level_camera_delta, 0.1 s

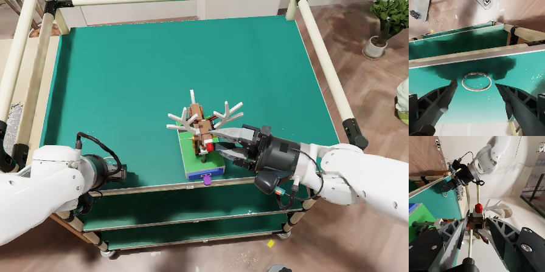R 21 558 322, -95 0 30, 1 -100 4, 43. L -237 717 335, 2 87 49, -100 -1 6, 76. Camera 746, 1 86 51, 100 -1 0

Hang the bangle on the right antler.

R500500500500500500501 L500506501500500500501
